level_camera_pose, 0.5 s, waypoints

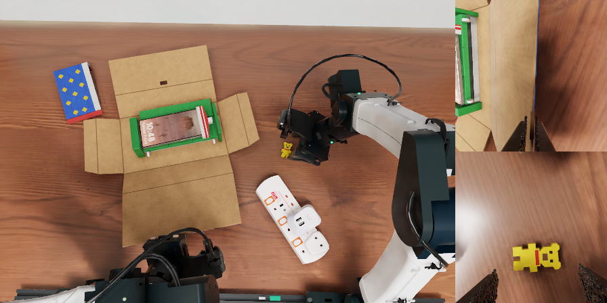R 160 710 314, -45 89 11, 25 0 97, 61. L -97 644 85, 13 76 64, 15 62 -77, 8. Camera 750, -1 92 39, 100 1 0
R540677329455589511525500597061 L476661271513576564515562423008

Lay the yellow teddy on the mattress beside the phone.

R538681329450586512526501596060 L476661271513576564515562423000
